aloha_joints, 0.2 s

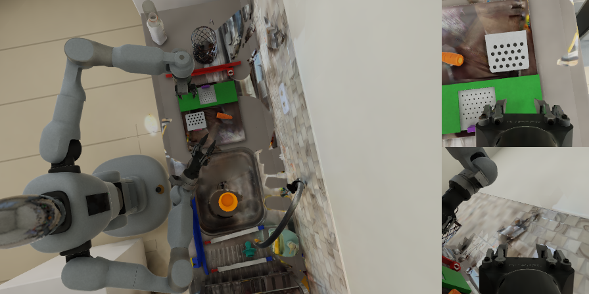R joints 10 71 -89 94 27 16 60, 537 171 210, 61 70 37, 44 -69 58, 53. L joints -42 -21 88 -83 -19 6 81, 469 400 66, -2 -19 -98, -99 12 0, 52. Camera 537 16 1456, 3 9 -100, 98 -19 1
[-0.732, -0.364, 1.537, -1.446, -0.330, 0.106, 1.418, 0.51, 0.166, 1.239, -1.551, 1.645, 0.465, 0.278, 1.046, 0.52]

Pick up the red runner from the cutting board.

[-0.753, -0.313, 1.546, -1.436, -0.288, 0.089, 1.437, 0.51, 0.167, 1.240, -1.552, 1.636, 0.463, 0.279, 1.042, 0.51]
